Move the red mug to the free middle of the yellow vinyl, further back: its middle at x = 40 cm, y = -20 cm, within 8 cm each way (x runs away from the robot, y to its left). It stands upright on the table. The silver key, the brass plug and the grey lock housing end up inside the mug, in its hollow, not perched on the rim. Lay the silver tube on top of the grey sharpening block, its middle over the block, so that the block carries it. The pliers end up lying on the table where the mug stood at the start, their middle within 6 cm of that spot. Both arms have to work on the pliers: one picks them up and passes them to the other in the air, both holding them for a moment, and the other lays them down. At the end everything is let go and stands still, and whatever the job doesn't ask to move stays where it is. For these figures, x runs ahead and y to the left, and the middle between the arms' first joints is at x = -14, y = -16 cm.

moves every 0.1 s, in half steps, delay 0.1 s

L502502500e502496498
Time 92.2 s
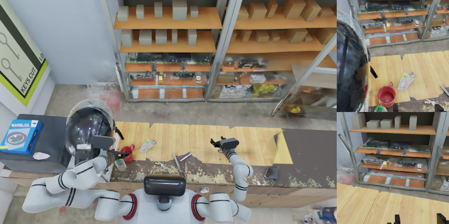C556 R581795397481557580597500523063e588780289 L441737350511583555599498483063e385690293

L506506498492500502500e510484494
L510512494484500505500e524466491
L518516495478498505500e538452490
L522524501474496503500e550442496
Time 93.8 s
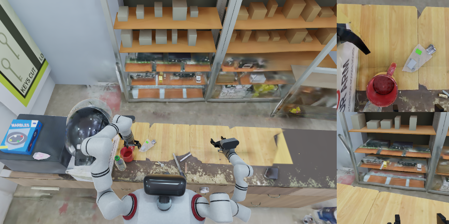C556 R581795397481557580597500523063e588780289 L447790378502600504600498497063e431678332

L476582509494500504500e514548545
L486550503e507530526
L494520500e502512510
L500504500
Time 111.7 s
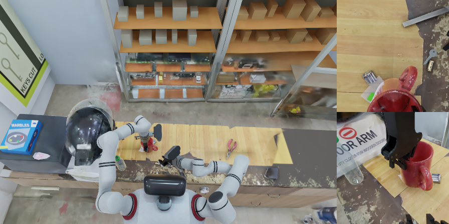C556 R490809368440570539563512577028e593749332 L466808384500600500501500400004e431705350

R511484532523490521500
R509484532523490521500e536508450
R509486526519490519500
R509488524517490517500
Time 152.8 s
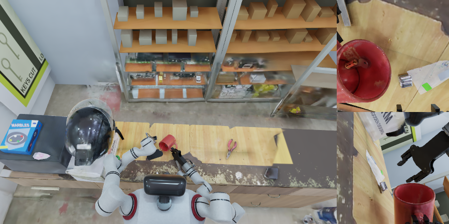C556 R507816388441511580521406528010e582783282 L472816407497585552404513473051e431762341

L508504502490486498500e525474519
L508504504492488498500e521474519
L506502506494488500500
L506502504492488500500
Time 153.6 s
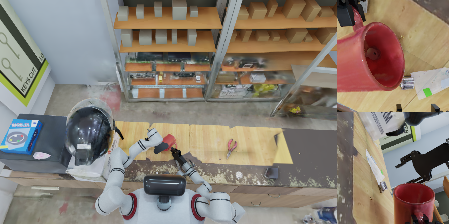C556 R507816388441511580521406528010e582783282 L472818409488591540412509453051e441755346

L510502504494488498500
L510504504494488498500
L508504502494492498500
L510500500e506484506
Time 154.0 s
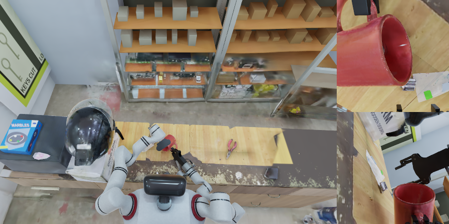C556 R507816388441511580521406528010e582783282 L472819410485593534417507444051e446751347

L508500498e498490504
hold
hold
hold
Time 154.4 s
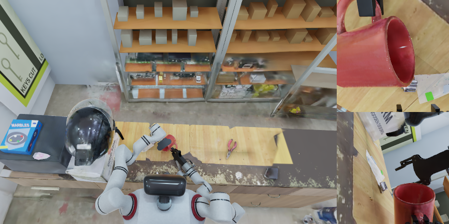C556 R507816388441511580521406528010e582783282 L473819410485593534418507444051e447750348

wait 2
L502508498
L504516496
L504522494
L502524496
L502522496
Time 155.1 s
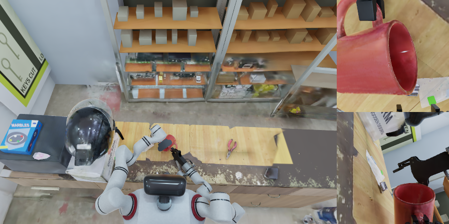C556 R507816388441511580521406528010e582783282 L474821409486593534417507444051e447750348

L502522494
L502522494
L502524496
L502524496e498500500
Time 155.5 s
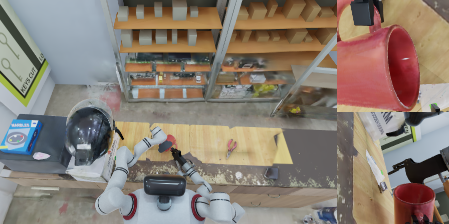C556 R507816388441511580521406528010e582783282 L475825408486593534417507444051e448752347

L500524496e498498502
L498520498
L498520500
L500522500500498500494
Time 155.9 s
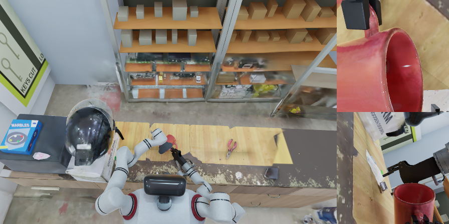C556 R507816388441511580521406528010e582783282 L476830408485593534417507444051e448753346

L498520502500498500494
L498514502
L498512502
L498512502
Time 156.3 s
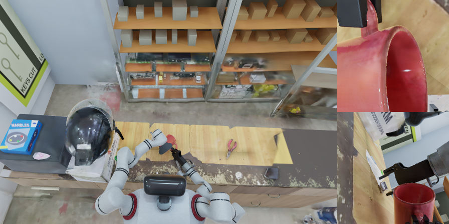C556 R507816388441511580521406528010e582783282 L475833409485593533418508443046e448753346

L498508502e498490504
L498504500e498490506
L500502500498500500460
L500502500500500500460
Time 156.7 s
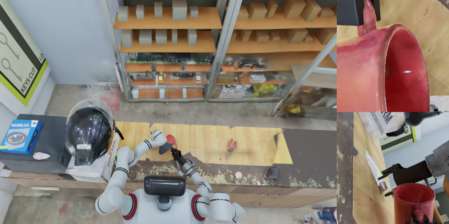C556 R507816388441511580521406528010e582783282 L475834409485593534418507443039e448753346

L504502498500500498468
L500502498500500500474
L498502500500500500474
L498502500500500500474
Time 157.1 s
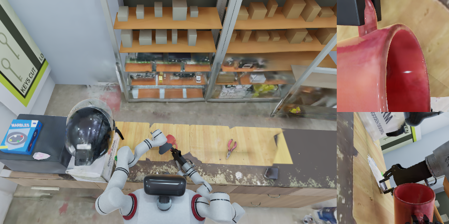C556 R507816388441511580521406528010e582783282 L475834409485593534418508443027e448752347

L498494500
L498486500
L498480500e494482510
L500478500e494480510
L502476504
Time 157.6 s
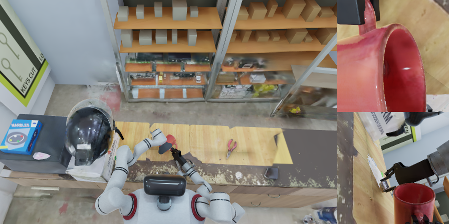C556 R507816388441511580521406528010e582783282 L475832409485593533418507443027e447751347

L502476502
L502484502
L502492502
hold
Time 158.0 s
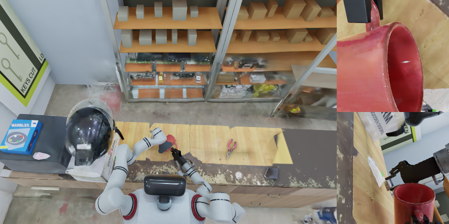C556 R507816388441511580521406528010e582783282 L475829409485593534418507443027e446749348

hold
L502494492500492492490
L503492486499484484490
L499494482497482482490
L499494480497482482490
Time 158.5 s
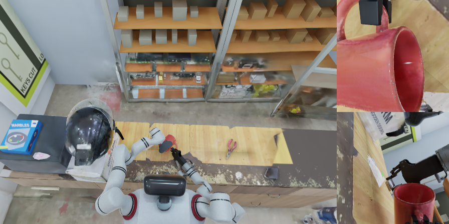C556 R507816388441511580521406528010e582783282 L476827407490594532423513438027e443750348

L501492480499480482490
L499494480499480482490
L499494482499482482490
L499494480497482482490
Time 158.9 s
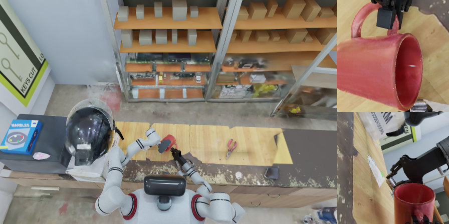C556 R507816388441511580521406528010e582783282 L477826403498595531435523427027e436753347

L501494480497482482490
L499494480499482482490
L499494480499482482490
L499494482499480482490
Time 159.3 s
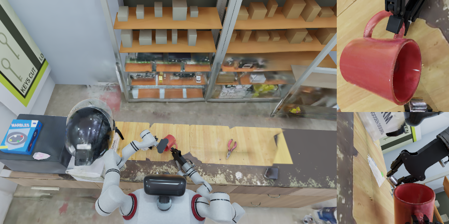C556 R507816388441511580521406528010e582783282 L478824399507595530449530419027e430757344

L501492482499480480490
L499492482499480480490
L499494482497478480490e467516479
L501494482497478480490e469516477
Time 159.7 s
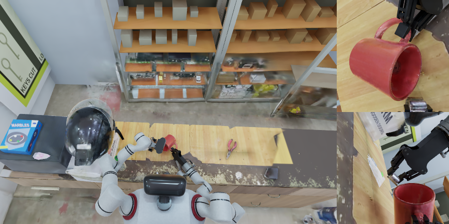C556 R507816388441511580521406528010e582783282 L478823395517594531467535413027e425762340

L503492484499480478490
L505492484499478476490
L507492482499474474490
L509492484499474474490
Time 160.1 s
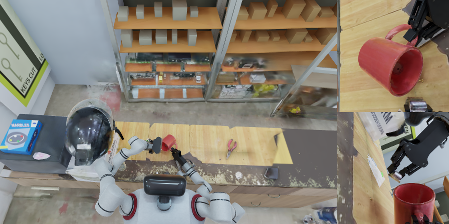C556 R507816388441511580521406528010e582783282 L479821392526590534488538408027e419766334

L509494486499474474490
L509492486499474472490
L511492487499472472490
L512494489499472472490
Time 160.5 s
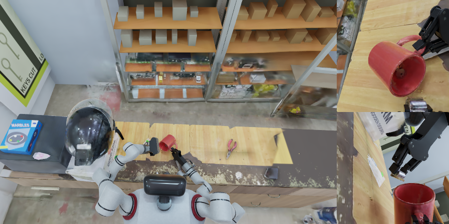C556 R507816388441511580521406528010e582783282 L481819388536585539513537408027e417774325

L514494491501474472490
L512494491499472472490
L512492493499472472490e494520452
L514492495499472472490e490516454
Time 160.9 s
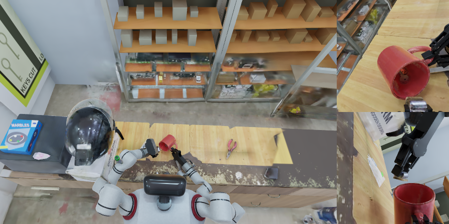C556 R507816388441511580521406528010e582783282 L484818387544577546538530413027e418780314

L510494498499474476490
L512494497499474474490
L516492497501472472490
L514494497499472472490e498510448
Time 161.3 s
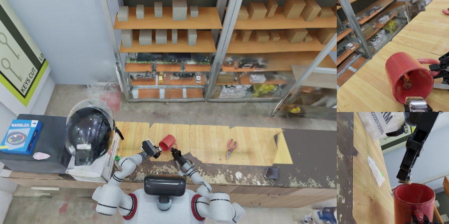C556 R507816388441511580521406528010e582783282 L487816386548568555560520422027e419784303

L514494499499472472490e492504456
L508496502501474476490
L510496502499476476490
L510496504501478478490e456484498
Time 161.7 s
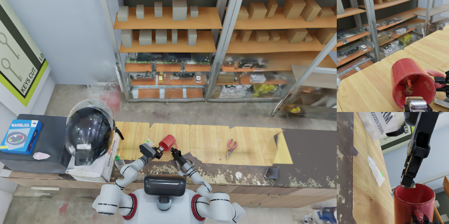C556 R507816388441511580521406528010e582783282 L490816386549560564577505436027e419786294

L506498508504490492490e461484516
L508500508
L510496510
L510500508e489492525
